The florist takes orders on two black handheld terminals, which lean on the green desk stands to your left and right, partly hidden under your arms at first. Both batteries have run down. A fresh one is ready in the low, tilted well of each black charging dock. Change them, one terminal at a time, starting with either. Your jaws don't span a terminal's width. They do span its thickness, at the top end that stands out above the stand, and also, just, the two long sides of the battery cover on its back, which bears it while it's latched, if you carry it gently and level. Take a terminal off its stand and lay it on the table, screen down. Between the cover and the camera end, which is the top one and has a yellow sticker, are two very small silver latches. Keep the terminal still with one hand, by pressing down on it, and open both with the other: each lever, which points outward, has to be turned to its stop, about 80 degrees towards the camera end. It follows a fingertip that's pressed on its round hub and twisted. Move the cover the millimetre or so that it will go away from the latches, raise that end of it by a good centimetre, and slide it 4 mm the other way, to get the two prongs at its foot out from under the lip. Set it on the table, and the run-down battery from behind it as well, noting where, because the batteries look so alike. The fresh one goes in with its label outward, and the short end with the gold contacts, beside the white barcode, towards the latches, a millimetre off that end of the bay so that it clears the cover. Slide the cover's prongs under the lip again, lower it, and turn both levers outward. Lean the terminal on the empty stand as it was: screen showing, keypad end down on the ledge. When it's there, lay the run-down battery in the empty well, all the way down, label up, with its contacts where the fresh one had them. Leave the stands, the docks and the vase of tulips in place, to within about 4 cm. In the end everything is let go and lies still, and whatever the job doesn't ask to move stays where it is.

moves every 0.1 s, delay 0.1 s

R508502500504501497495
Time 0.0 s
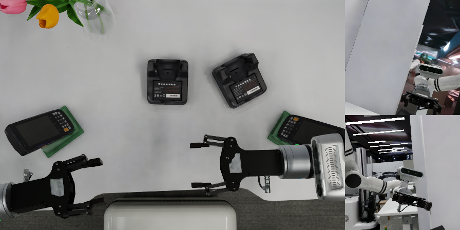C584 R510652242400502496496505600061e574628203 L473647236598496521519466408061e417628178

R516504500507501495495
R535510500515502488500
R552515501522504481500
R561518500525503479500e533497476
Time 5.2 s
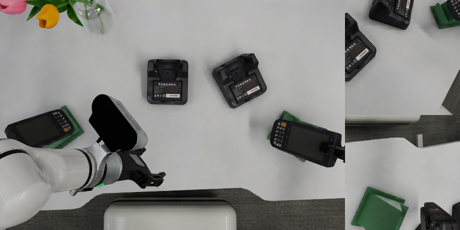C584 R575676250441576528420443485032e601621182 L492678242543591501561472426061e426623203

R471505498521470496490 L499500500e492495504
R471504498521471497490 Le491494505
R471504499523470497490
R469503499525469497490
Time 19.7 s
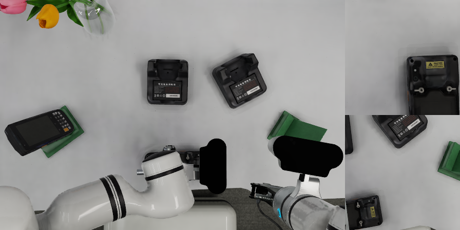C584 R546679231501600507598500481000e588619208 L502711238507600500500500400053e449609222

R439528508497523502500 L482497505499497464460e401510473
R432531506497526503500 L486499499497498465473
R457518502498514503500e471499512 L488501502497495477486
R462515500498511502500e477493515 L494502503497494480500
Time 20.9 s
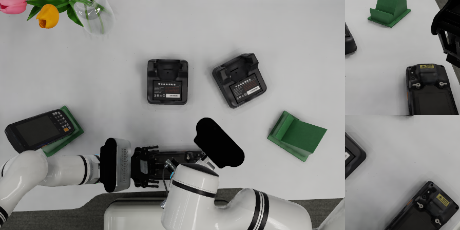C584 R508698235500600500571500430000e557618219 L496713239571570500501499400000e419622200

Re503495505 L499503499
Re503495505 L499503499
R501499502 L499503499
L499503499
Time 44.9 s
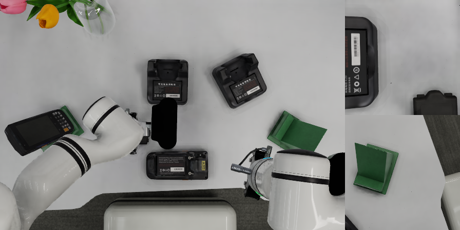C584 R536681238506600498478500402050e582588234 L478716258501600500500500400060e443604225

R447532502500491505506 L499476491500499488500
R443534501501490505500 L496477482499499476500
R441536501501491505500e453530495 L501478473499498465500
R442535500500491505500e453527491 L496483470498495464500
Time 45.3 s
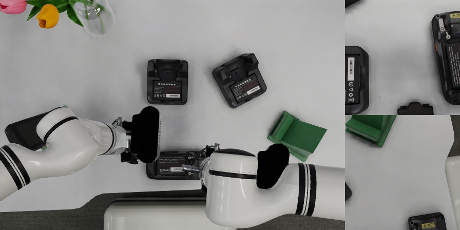C584 R517694239500600500489500401056e568597234 L482707251529596499496500400060e424603222

R446533498500492504500 L498485470497495465500
R462523498501494503500 L500490476496495474500
R475514497500496502500 L501494481495495482500
R490506500 L505495490498498490500
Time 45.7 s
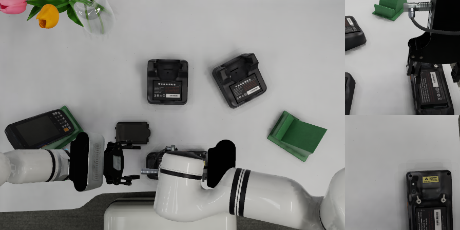C584 R499705239495600500500500400056e553604230 L482701241567574500499501400060e405611202

R495501499 L502499496498499497500
hold
hold
hold
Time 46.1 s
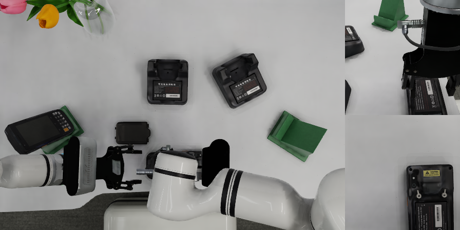C584 R498706239495600500500500400056e550605229 L483700239571570500500500400060e405613198

hold
R500502501
R502505501
R505510501
R507514501
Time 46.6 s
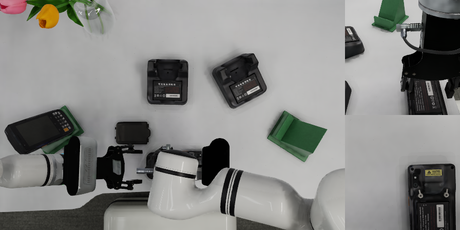C584 R498707239495600500501500400056e550606229 L483700239571570500500500400060e405614198

R506513501
R504510500
R502508500e497498501
R501508499e495497501
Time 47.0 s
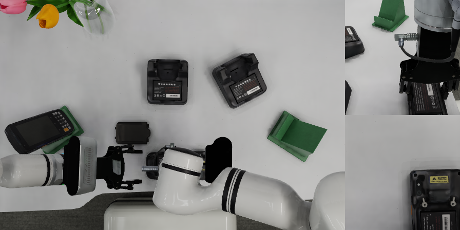C584 R500713239495600500501500400056e550607228 L483700239571570500500500400060e405614198

R499505501
R500505501
R499504500
R500502499
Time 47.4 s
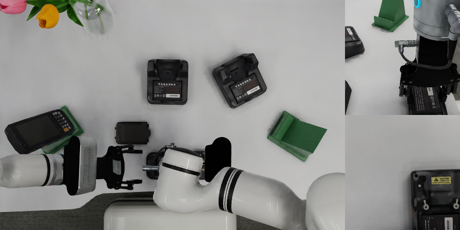C584 R500714240495600500500500400056e549607228 L483700239571570500500500400060e405614198

R500501499500499500460
R501501499500499500460
R501500499500500500460
R501500500500500500460
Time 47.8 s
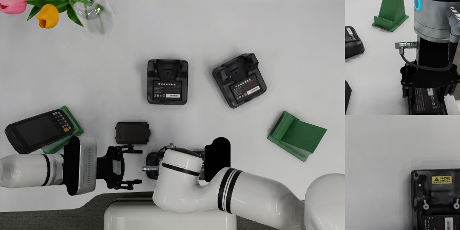C584 R499715240495600500501500400046e549607228 L483700239571570500500500400060e405614198

R501500501500500500460
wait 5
R500499500
R500498500
R500493500
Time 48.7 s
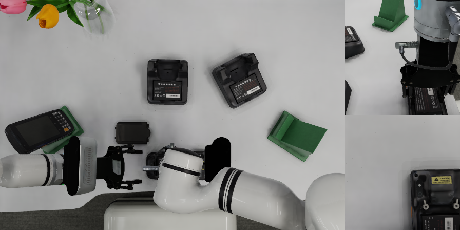C584 R500714240495600500501500400046e550607228 L483700239571570500500500400060e405614198

R500488499
R501484501
R501482503
R509485513e508485510
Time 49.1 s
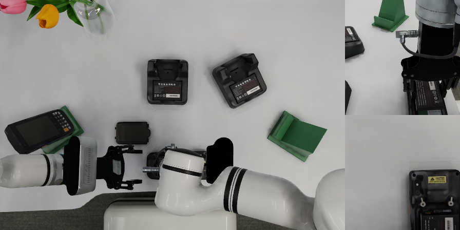C584 R500709240495600500501500400046e552604230 L483700239571570500500500400060e405614198

R517488521e512486509
R526492532
R530497535
R532500536
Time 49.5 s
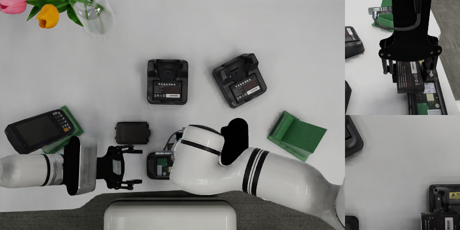C584 R508706249495600500503500400046e556600233 L483700239571570500500500400060e405614198

R530501534
R524508527
R518516521
R506522508
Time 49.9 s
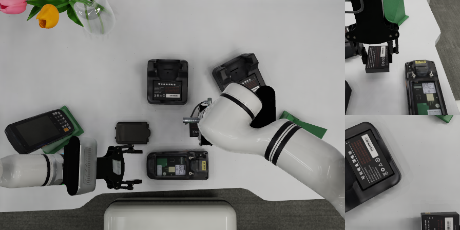C584 R520708264495600501502501400046e559601233 L483700239571570500500500400060e405614198

R498524499
R494519495
R495513496
R495508497
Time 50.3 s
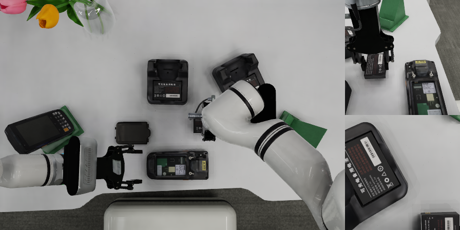C584 R521716265495600500501500400046e553605230 L483700239571570500500500400060e405614198

R495504498
R495501499
R496500499
R496500499
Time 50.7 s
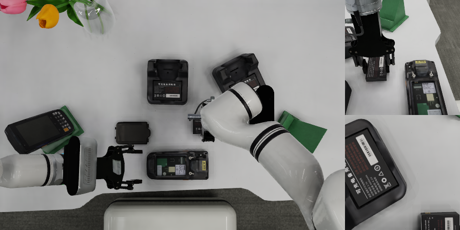C584 R521718265495600500501500400046e551606229 L483700239571570500500500400060e405614198

R496500499
R497500499
R497500499
R498500499
hold
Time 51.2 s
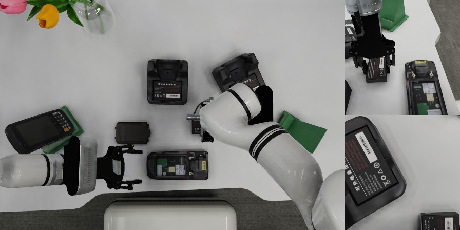C584 R520718265495600500501500400046e551606229 L483700239571570500500500400060e405614198

hold
hold
hold
R500500500500501500514
R500500500500500500511
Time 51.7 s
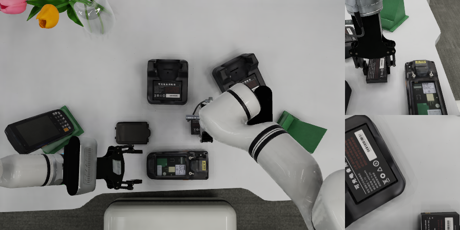C584 R520718265495600500501500400046e551606229 L483700239571570500500500400060e405614198

R500500500500500500509
hold
hold
hold
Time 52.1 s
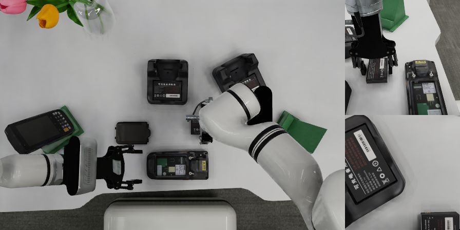C584 R520718265495600500500500400056e552606229 L483700239571570500500500400060e405614198

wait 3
R501498500
R501496500
R503491501
R504486501
R501480504501499500500
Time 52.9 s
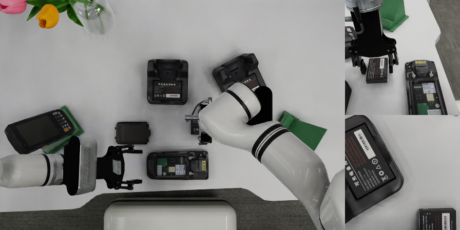C584 R519715264494600500500500400056e554605230 L483700239571570500500500400060e405614198

R500476508502499501500
R487476519507500506500
R476476530511500510500
R467481535514499512500
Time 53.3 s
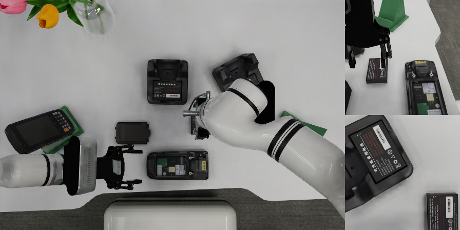C584 R512705270485599508501508400056e561600233 L483700239571570500500500400060e405614198

R464485538515500513500
R472490527510500510500
R483494516506500507500
R492498507503500503500
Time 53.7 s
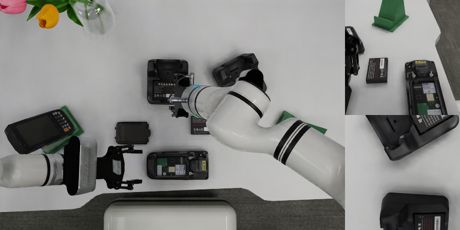C584 R501700281471593522498523403056e563600233 L483700239571570500500500400060e405614198

R498500501
hold
hold
hold
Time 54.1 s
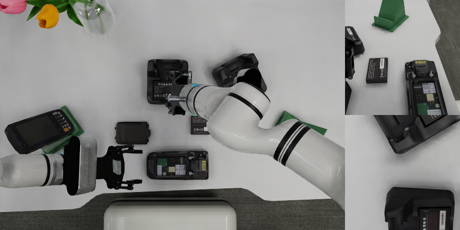C584 R500700282470592524497524403056e563601233 L483700239571570500500500400060e405614198

R500502500500499501500
R499504501
R500506501500500502500
R499506500
R501507500500500502500
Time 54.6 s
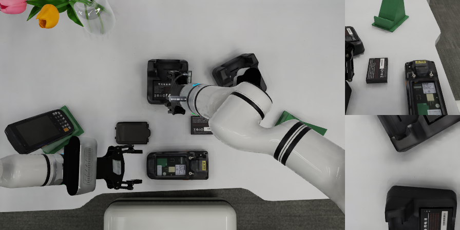C584 R500702283468592524499525403056e563602232 L483700239571570500500500400060e405614198

R500504500
R500505500
R499505501500500502500
R498506500
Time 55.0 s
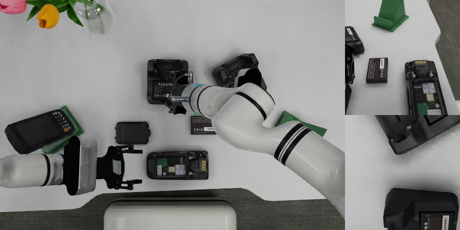C584 R499703283466591524499525403056e563604231 L483700239571570500500500400060e405614198

R500505500
R498504500
R498505501
R497505501
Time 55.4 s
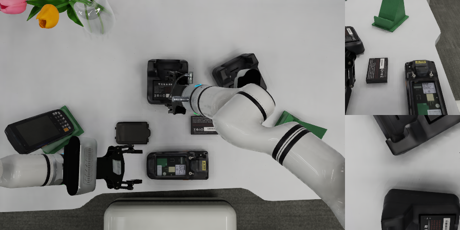C584 R499706284465591524498525403056e561605230 L483700239571570500500500400060e405614198

R497504501
R497504501
R497503501
R497503500
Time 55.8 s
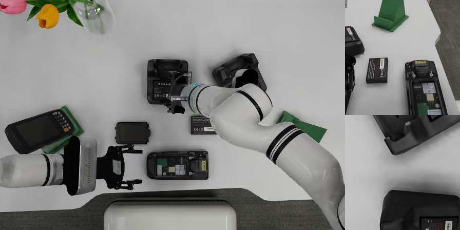C584 R499708284465591524498525403056e559606229 L483700239571570500500500400060e405614198

R497504501
R497505501
R496504501
R497504501
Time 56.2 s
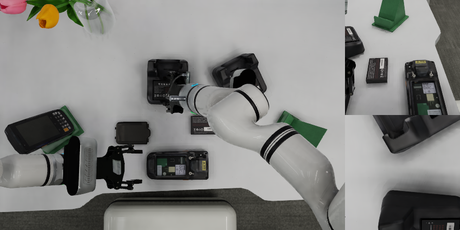C584 R498710284465591524498525403056e556607229 L483700239571570500500500400060e405614198

R497503501
R498502500
R498501500
hold
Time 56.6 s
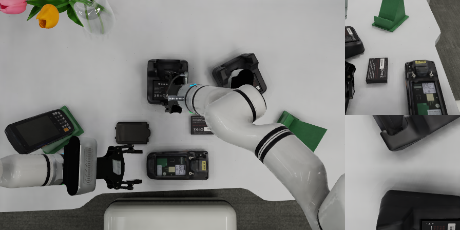C584 R497711284465591524498525403056e554608228 L483700239571570500500500400060e405614198

hold
hold
hold
R499500501500500501460
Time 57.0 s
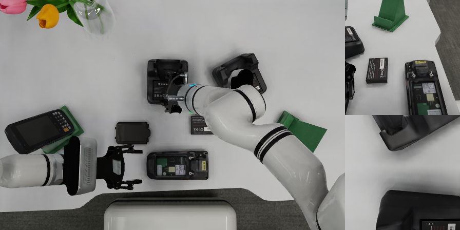C584 R497711284465591524498525403056e553608228 L483700239571570500500500400060e405614198

R499500500500500501460
R500500499499500500460
R501500500500500500460
R500500500500500500460
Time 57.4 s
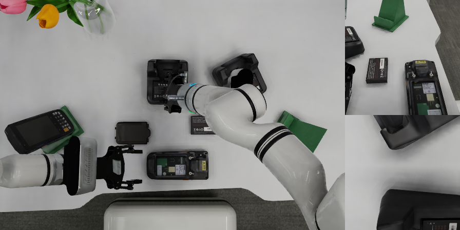C584 R497711284465591523498524403046e553608228 L483700239571570500500500400060e405614198

R501500500
R501498500
R500496499
R501494499
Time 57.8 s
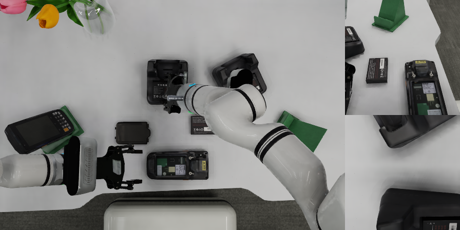C584 R497710284464591523498524403046e554608228 L483700239571570500500500400060e405614198

R502491498
R502489498
R502485497
R503482496
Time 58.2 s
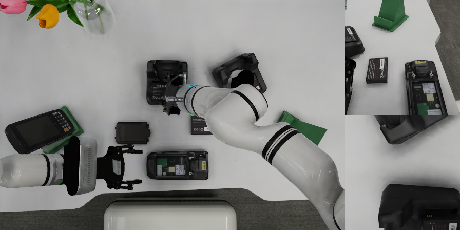C584 R496706283464591523498524403046e559606230 L483700239571570500500500400060e405614198

R503485485498499500490
R504491474495499500490
R504499462491499499490
R505505456490499499490
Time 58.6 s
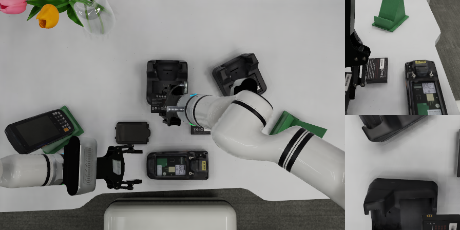C584 R497701272464592516499516401046e567603231 L483700239571570500500500400060e405614198

R503507448489499500490
R504508445488499500490
R503509448488498500490
R503510451488499500490
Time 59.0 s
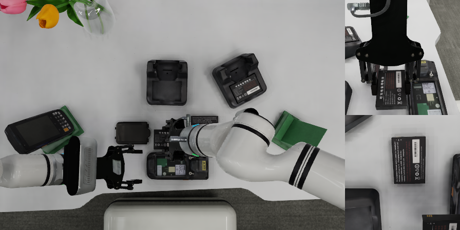C584 R498704253465594501500502400046e571604230 L483700239571570500500500400060e405614198

R501511465492499500490
R500512477495499500490
R499509489e499510493
R499507496e499508494
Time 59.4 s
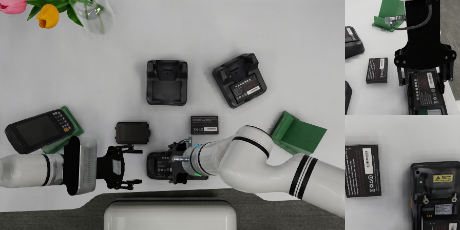C584 R500708240466594492502492400046e572607228 L483700239571570500500500400060e405614198

R499504498
R499502498
hold
hold
